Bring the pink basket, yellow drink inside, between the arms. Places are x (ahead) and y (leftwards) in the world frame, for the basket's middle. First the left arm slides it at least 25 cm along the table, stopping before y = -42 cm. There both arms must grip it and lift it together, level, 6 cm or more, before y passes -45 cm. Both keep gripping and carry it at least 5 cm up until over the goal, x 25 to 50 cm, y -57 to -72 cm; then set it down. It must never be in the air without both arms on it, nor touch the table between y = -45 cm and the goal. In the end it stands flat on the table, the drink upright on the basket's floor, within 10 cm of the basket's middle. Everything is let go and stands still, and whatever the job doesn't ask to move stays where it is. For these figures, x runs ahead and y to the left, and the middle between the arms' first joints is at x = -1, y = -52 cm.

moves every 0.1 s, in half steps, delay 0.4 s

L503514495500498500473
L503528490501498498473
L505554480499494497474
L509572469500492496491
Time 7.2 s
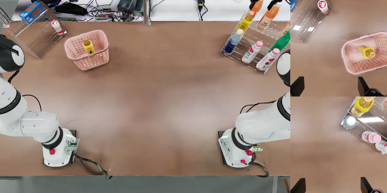C565 R642666448495600496600505498087e634622334 L359657466499600504600500510088e367625350

L514598453501488494500
L520616443502484492500
L523628436503484490500
L525636432501482489500
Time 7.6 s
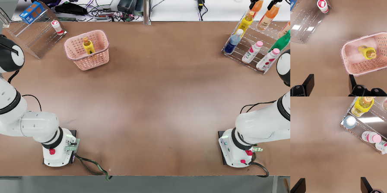C565 R642666448495600496600505498087e634622334 L358664466499600503599500511061e367624348

L526638435501482489500
L526636439503482490500
L526636448503482490500
L525634454503482490500
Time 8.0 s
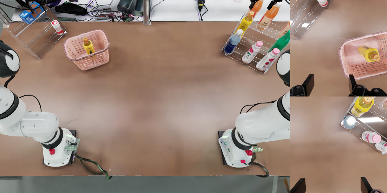C565 R642666448495600496600505498087e634622334 L360682462502600503598498518061e367621341

L524632461503482490500
L523630467503482490500
L522620473502484492500
L521610481502484492500
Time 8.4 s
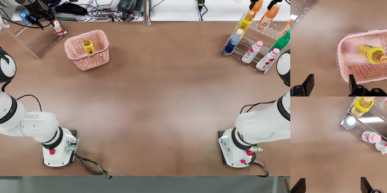C565 R642666448495600496600505498087e634622334 L363704457506600502597494525061e367619336

L521594490503486495500
L517582497503488495500
L515562501502492496500
L513546502501494498500
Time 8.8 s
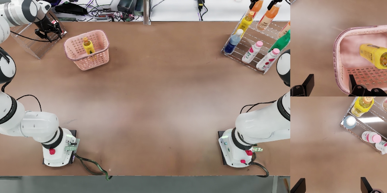C565 R642666448495600496600505498087e634622334 L365724453510599503594490532061e367620337

L510526503
L509510504
L507502504
L507498504
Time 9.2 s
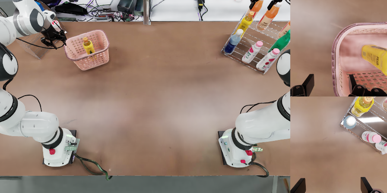C565 R642666448495600496600505498087e634622334 L366736452511599503593489535061e367620339

L507498504
L505498503
L506498501
L504498500
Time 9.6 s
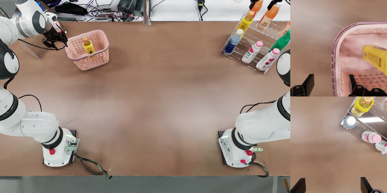C565 R642666448495600496600505498087e634622334 L367737453511599503593489536061e367621341

hold
hold
hold
hold
hold
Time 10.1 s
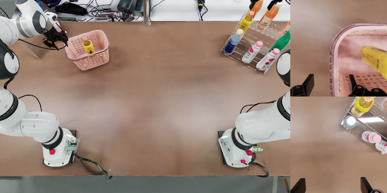C565 R642666448495600496600505498087e634622334 L368737453511599504592488537061e367621341

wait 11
L503524499
L504544500
L506546501
L506552505
L506552510
L504550513
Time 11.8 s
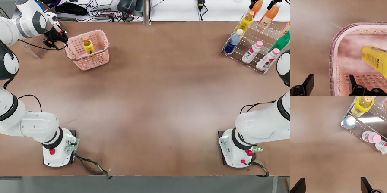C565 R642666448495600496600505498087e634622334 L368738452511599505592488537061e367621341

L504546513
L504540513
L504536513
L504532513
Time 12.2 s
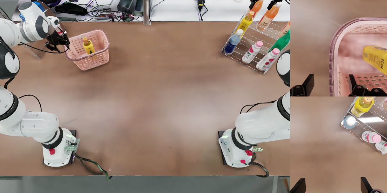C565 R642666448495600496600505498087e634622334 L369744451511599505592488538061e367621342

L504532513
L504534513
L503528513
L503524513
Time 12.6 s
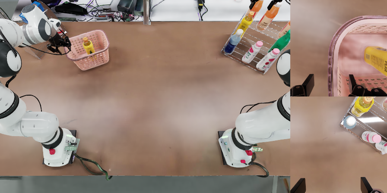C565 R642666448495600496600505498087e634622334 L369748451511599505592488538061e368622344

L503518513
L503514513500506500500
L503514513500506500500
L501514512
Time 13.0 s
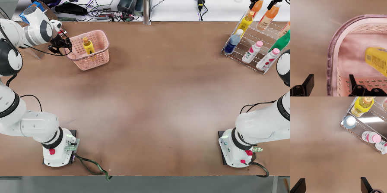C565 R642666448495600496600505498087e634622334 L369750452511599504592488538061e368623346

L501512512
L502510510
L502504510
L502500510
L500496509
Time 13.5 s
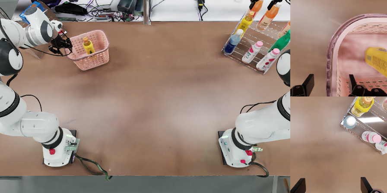C565 R642666448495600496600505498087e634622334 L370751452511599504592488537061e368623347

L498496504
hold
L497498496
L498500495
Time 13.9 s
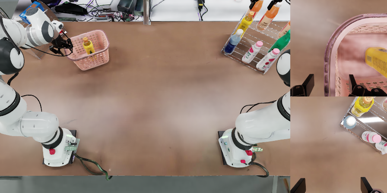C565 R642666448495600496600505498087e634622334 L370752453511599504593488536061e368624348

L498500495
L498500495
L498498495
hold
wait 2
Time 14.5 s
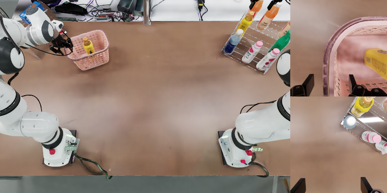C565 R642666448495600496600505498087e634622334 L370752453511599505593488536061e368624348

R485504499500500500472 L501498498500500500460
R470508498500500500472 L501498498500500500460
R440516495500500500474 L500498500500500500460
R416522494502500501491 L500498500500500500460
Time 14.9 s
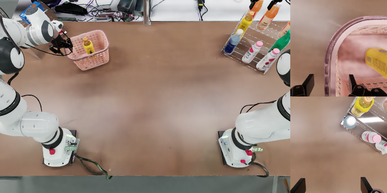C565 R642666448495600496600505498087e634622334 L370752453511599504593488536061e368624348

R384530491 L500498500500500500474
R363534483 L500498500500500500481
R351536477503502504500 L500498500500500500482
R349536471504504504500 L500498500500500500482
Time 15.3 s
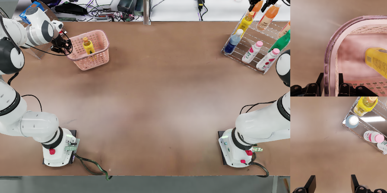C565 R637668448495600495600505499059e633622334 L370752453511599504593488536019e368624348

R351536468504504504500 L508498497
R354536470504504504500 L515498496500502500490
R355538468504504504500 L529500492500504500490
R356540471504502504500 L542500487500508500490
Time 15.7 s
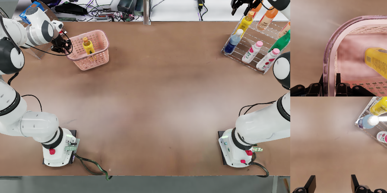C565 R615675448495600495600505500059e630622334 L370752453511599504593488536019e368624348

R357542473504502506500 L559500480500510500490
R356544475504504506500 L571502475500512500490
R356546479502504505500 L580502470500512500490
R355550486502504505500 L580502464500512500490
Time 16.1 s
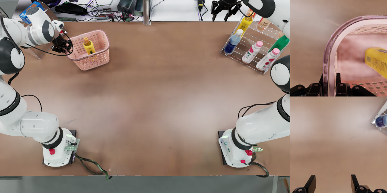C565 R592682445495600496600505500059e626622332 L372752453511599504593488534019e369624348

R352556491502502505500 L580500462500510500490
R355560495 L578500461502510501490
R357564496 L578500461502508501490
R360564499501502503500 L577500462502508501490
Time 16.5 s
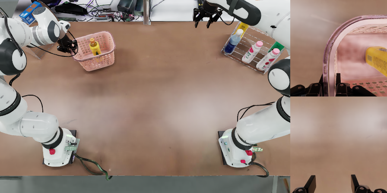C565 R570689441493600498600507501059e622622333 L383752452512599503595488527019e371624348

R362564503 L576500464502506501490
R362562507 L576502464504506502490
R363568510504502502500 L575502466504506502490
R362572512 L575502466504508502490
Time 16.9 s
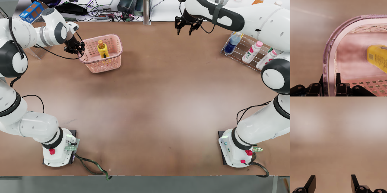C565 R548699438491600497600509501059e617625338 L395752448513599501597487520019e373623347

R373576513 L574502468504508502490
R383576511 L574502468503508504490
R400574513504502502500 L573502470503506504490
R412572514 L573502470504506504490
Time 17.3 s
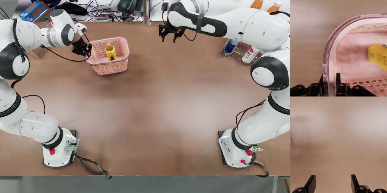C565 R528710436490599498599510501059e610630345 L407752445513599500598487513019e375623346

R430566514 L573502474504508504490
R441560515 L572502476504508504490
R456552516 L565504481504508504490
R466546514504504502500 L557504488504506504490
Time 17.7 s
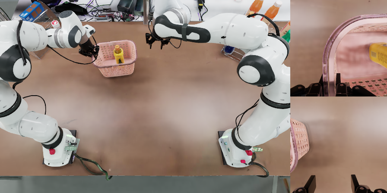C565 R513723435489599498599511501059e603637352 L419752441514599499599486507019e377623345

R475534514 L545504496504502504490
R482526513 L535504502504500504490
R489512513 L522504509504498504490
R492502512 L512506513504498504490
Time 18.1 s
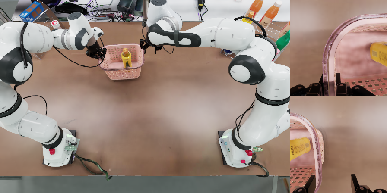C565 R506734435489599498599511501059e599642355 L430752436514599498599486501019e380623344

R492496512 L506506514505496503490
R493494510 L506506514505496503490
R493494510 L506506514505496503490
R494496508 L506506514505496503490
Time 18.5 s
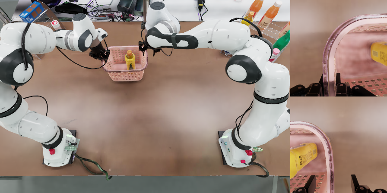C565 R505737436488599498599512501059e598644357 L433751435514599498599486499019e380623344

R495498506 L504506513504496504490
R496500504 L502506510
R498502504 L498506508
L497506505
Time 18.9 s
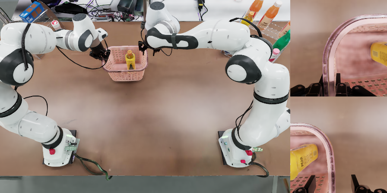C565 R504737436488599499599512500059e598644357 L434751435513599499599487499019e381623344

L496504503
hold
hold
hold
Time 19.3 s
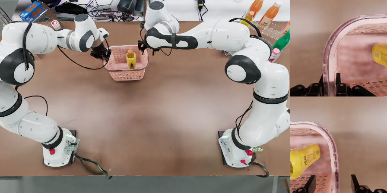C565 R504737437488599500599512500059e597644357 L434752437512599500599488500019e381623345

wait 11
R497524501500496500500
R496542503
R495546502500494500500
R491552504501494503500
R491550504501494503500
R494544504502494501500
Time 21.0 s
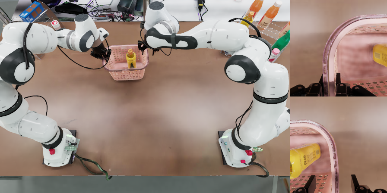C565 R504738437489599500599511500059e597645358 L434752437512599500599488500019e381624345

R495538502502494501500
R495532502502494501500
R496528503502494501500
R497526501
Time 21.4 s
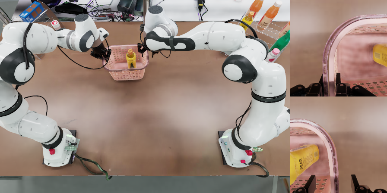C565 R503745438488599499599512501059e596647359 L434752437512599500599488500019e381624345

R496526503
R496526503
R498520504
R499516502
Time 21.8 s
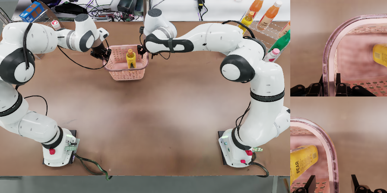C565 R502748438488599499599512502059e595649361 L434752437512599500599488500019e381624345

R499510502
R499506502
R501506503
R501506503
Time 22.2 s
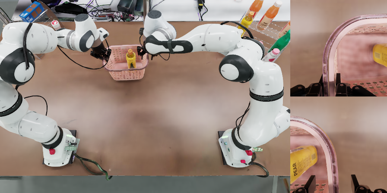C565 R502751438488599499599512502059e595650361 L434752437512599500599488500019e381624345

R501506503
R500506500
R499504497
hold
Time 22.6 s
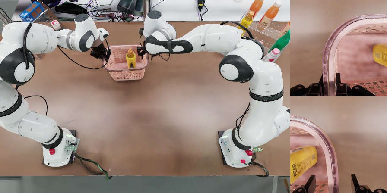C565 R502751439488599499599512503059e595650361 L434752437512599500599488500019e381624345

hold
hold
hold
R501498498500500500460
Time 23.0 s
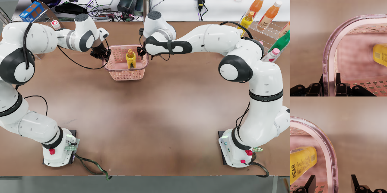C565 R502752439488599500599512504059e594650361 L434752437512599500599488500019e381624345

R501498498500500500460
R501498498500500500460
R501498498500500500460
R501498498500500500475
R503498499498500499483
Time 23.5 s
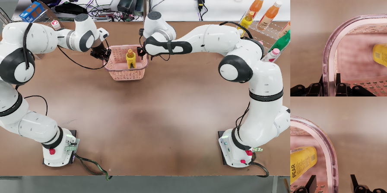C565 R502752439488599500599512504041e594650361 L434752437512599500599488500019e381624345

R503498499498500499483
R503498499498500499483
hold
hold
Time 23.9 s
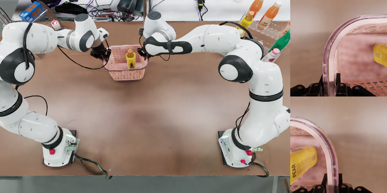C565 R502752439488599500599512504017e594650361 L434752437512599500599488500019e381623345

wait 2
R503484499 L500484500
R503468499 L500470500
R503440499 L500440500
R502412501 L501412503
R504390502 L503388504
R505380503 L504378504
R505396503 L504392504
R505416503 L504412504
R505448503 L504446506
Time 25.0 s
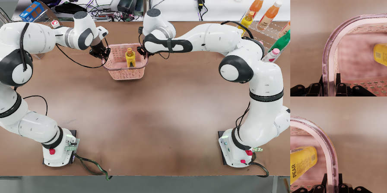C565 R501744438489599499599511504017e595649360 L433745436511599499599489500019e380622341

R505472503 L505470507
R506488505 L504484509
R506492505 L504488509
R506492505 L504488509
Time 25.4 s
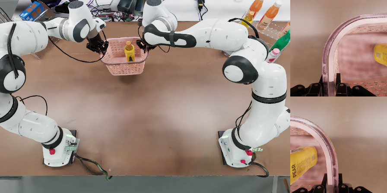C565 R501731438489599500599511505017e596646358 L433732436511599500599489500019e378620335

R506492505 L506488510
R506492505 L504488509
R506494505 L504490509
R505498503 L504492506
R504500500 L503496504
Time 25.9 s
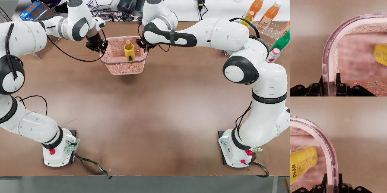C565 R501730438489599499599511505017e596645357 L433731436511599500599489500019e377620335

R503502499
R504502497
R504502497
R513502493 L513502497
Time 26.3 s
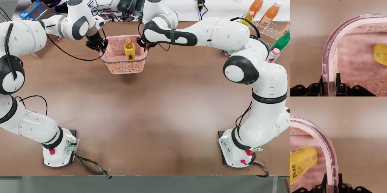C565 R502729439488599499599512504017e596645357 L434730436512599500599488500019e377620335

R521502488 L526502493
R541502480 L546502485
R559502471 L563502476
R577502462 L581502467
R589502457 L592502463
R575502462 L580502470
R578502461 L581504471
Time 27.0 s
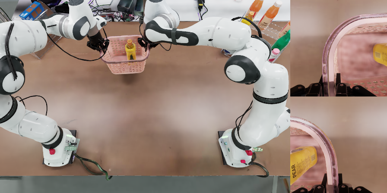C565 R505729438489599498599511504017e599642356 L437730435512599500599488501019e378620335

R580502460505502503490 L584504470
R566502466505500503490 L571506475
R573502465505500503490 L578506474
R579500463505500503490 L583506472
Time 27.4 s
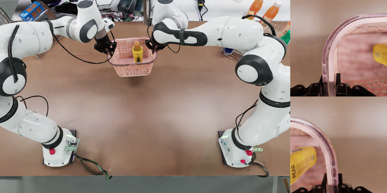C565 R517729432489599497599511504017e605635350 L449729430512599499599488501019e380620335

R566500470505500503490 L570504477
R574498468505500503490 L578504474
R578496465506500501490 L583504472
R566498470508500502490 L572504478
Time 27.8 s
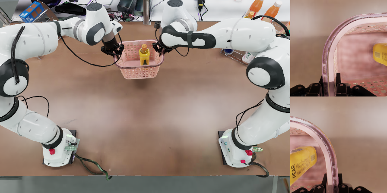C565 R527729428489599497599511503017e610629343 L459730425512599499599488500019e382621336

R574496468508500502490 L577506476
R580496466508500502490 L583506472
R568496471505500503490 L573506479
R575500470506500501490 L580510475
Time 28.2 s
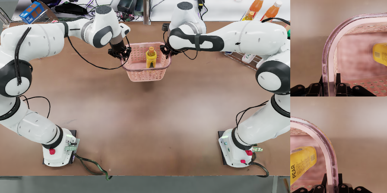C565 R537729423489599496599511503017e615625336 L469729420512599499599488500019e385622337

R579506468506500501490 L584516475
R567506473505498503490 L571516479
R564526474507498504490 L571536479
R563542476508498502490 L567554482
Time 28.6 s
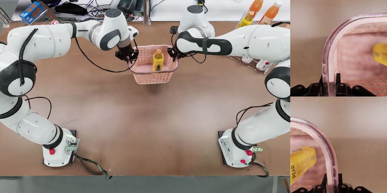C565 R547730418489599497599511503017e619621328 L479730416512599499599488500019e388623339

R549540482508498502490 L554554487
R540552487506498501490 L543566490
R529554492506498501490 L533570496
R520554496505498503490 L525568499
